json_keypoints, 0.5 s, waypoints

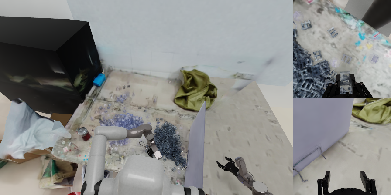R 263 -554 207, 73 39 -56, 48 -87 3, 70. L 296 -58 91, -32 -18 -93, -48 88 0, 23. Camera -56 -20 1290, 62 4 -78, 8 -100 1
{"right": {"points": [175.6, -600.3, 274.8, 241.5, -514.5, 206.2, 285.3, -593.3, 208.8]}, "left": {"points": [334.8, -36.9, 202.5, 285.6, -39.2, 91.0, 306.1, -76.8, 91.0]}}

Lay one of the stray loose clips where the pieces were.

{"left": {"points": [336.4, -36.7, 216.8, 288.4, -41.0, 105.2, 307.2, -75.5, 105.4]}}
